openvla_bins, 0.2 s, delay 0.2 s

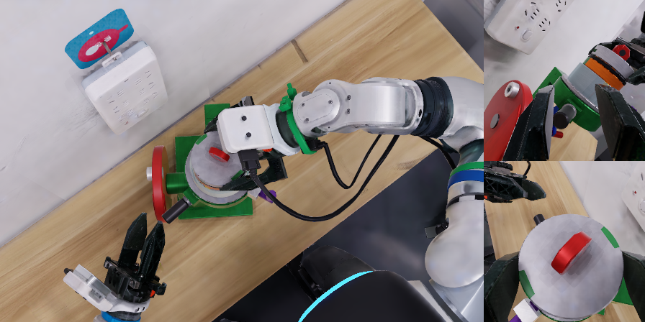R -26 -4 801, -77 33 54, -26 -94 21, 71. L -123 88 835, 30 -95 -8, 67 27 -69, 31. Camera 1050, 0 -21 -98

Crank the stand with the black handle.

128 128 128 128 128 128 187 130 130 131 126 147 107 97
